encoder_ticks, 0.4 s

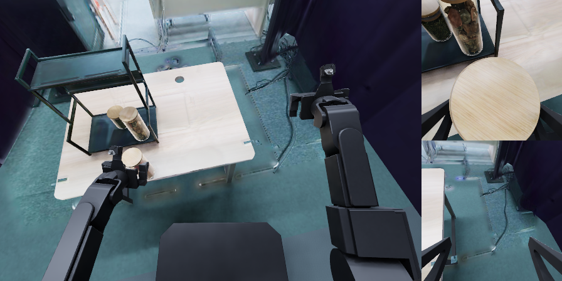R joints -6 9 -1 -97 0 0 48, 601 -272 268, 83 -11 -55, -3 -99 15, 99. L joints -16 -18 3 91 16 -9 -26, 453 296 120, 76 -9 -65, -12 -99 0, 86. Torso joints 57. Base. Camera 218 25 715, 47 2 -88, -1 -100 -2
1975,2146,2037,939,2051,2048,2592,99,1866,1849,2077,3085,2232,1949,1753,86,57,0,0,2048

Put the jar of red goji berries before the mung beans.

1975,2146,2037,939,2051,2048,2592,99,1876,1850,2073,3079,2230,1948,1751,41,57,0,0,2048
